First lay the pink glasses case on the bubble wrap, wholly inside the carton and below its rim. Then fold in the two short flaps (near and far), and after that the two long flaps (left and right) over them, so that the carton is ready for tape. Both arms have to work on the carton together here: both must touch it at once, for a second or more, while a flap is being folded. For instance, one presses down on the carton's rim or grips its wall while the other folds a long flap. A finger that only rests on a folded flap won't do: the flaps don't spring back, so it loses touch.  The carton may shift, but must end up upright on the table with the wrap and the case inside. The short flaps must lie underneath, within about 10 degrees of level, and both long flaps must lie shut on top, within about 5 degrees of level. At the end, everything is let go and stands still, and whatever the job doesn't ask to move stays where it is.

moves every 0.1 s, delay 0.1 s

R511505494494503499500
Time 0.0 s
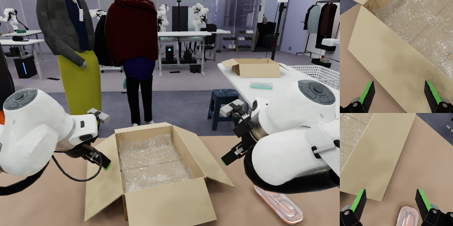C523 R550601402476579557580482558085e602505269 L442610405518585550586511451085e395505280

R522510488488506497500
R528509486485508496500
R525508486485508497500
R525510486485507497500
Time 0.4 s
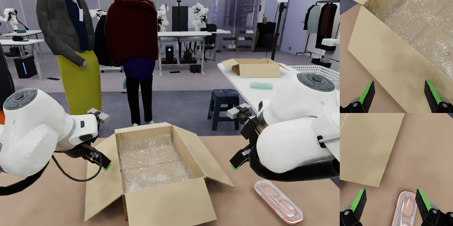C523 R559605397484588544584489553085e602506266 L442610405518585550586511451085e395505280

R526510486485507497500
R526509486485508497500
R525510487485508496500
R524510489487507497500
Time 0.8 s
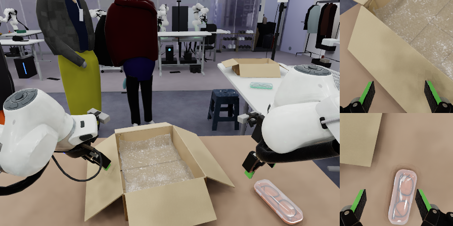C523 R569610391492596525589496545085e602506267 L442610405518585550586511451085e395505280

R520508491489505497500
R515506492491504498500
R508502496495502499500
R507502497496502499500
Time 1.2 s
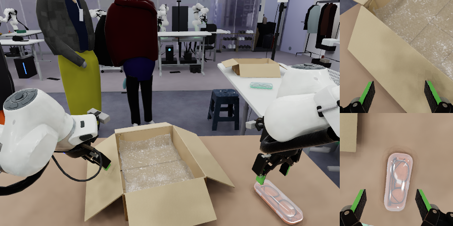C523 R577613387497599511592499539085e601505271 L442610405518585550586511451085e395505280

R508503496496502499500
R509503496495503499500
R508502498496502499500
R506502497496502499500
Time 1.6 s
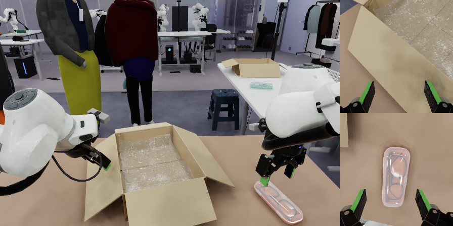C523 R580614385498600505593500536085e600505273 L442610405518585550586511451085e395505280

R506502497497502499500
R507502497497502499500
R506502498
R502501500
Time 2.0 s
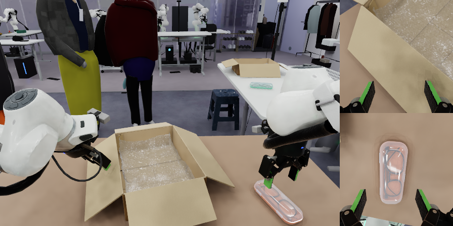C523 R582615384499600501594500534085e600505274 L442610405518585550586511451085e395505280

hold
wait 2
R500515501
R501530502499501500500
R501526501
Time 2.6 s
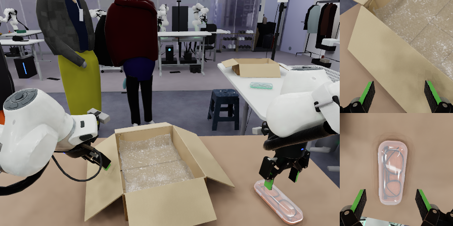C523 R582619383500600500594500533085e600504276 L442610405518585550586511451085e395505280

R501520502
R500519501
R500526500
R500524501
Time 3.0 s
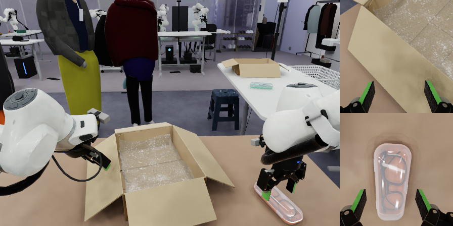C523 R583629384500600500594501533085e599504282 L442610405518585550586511451085e395505280

R500509501501501500460
R501502499500501500460
R501499499500500500460
R501499499500500500460
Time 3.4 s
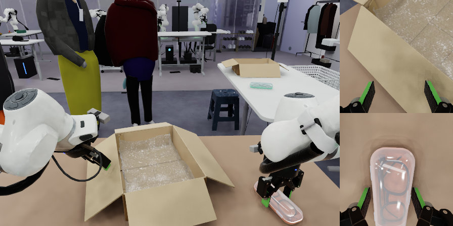C523 R583633384499600500595501532068e598504286 L442610405518585550586511451085e395505280

R500499500500500500460
R500499500500500500460
R500499500500500500460
hold
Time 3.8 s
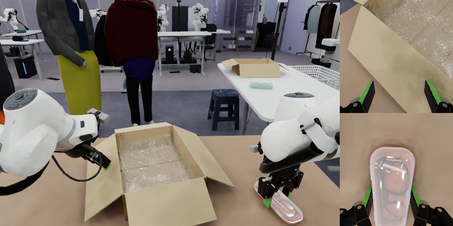C523 R583633384499600500595501532063e598504284 L442610405518585550586511451085e395505280

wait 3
R499476500
R498453501
R491437503
R484444504
R487473505
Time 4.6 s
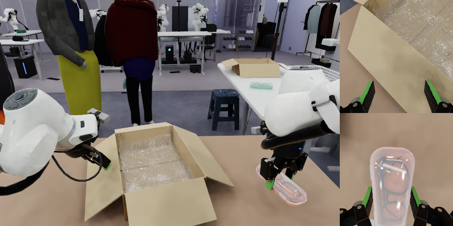C523 R581614385500600501595500532063e600504276 L442610405518585550586511451085e395505280

R496493502
R501506499
R499503501
R498500502
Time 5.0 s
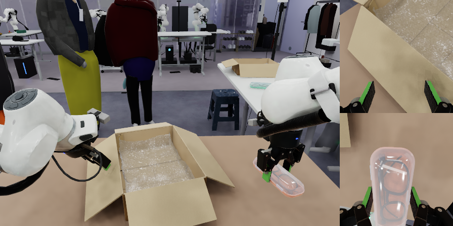C523 R579610385500600500595500532062e600504275 L442610405518585550586511451085e395505280

hold
hold
hold
hold
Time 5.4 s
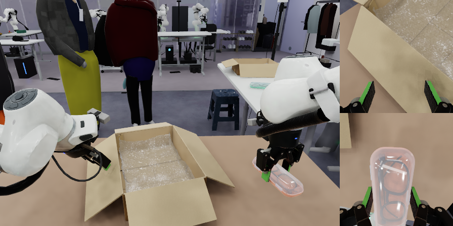C523 R578610386500600500595501532062e600504276 L442610405518585550586511451085e395505279

hold
R487496505500494500490 L500489501
R474492511500489500490 L499478503500501500500
R465490514500488500490 L499470503500502500500
R468491514499488500490 L498478508500505498500
R470490513500488500490 L498487514500508497500
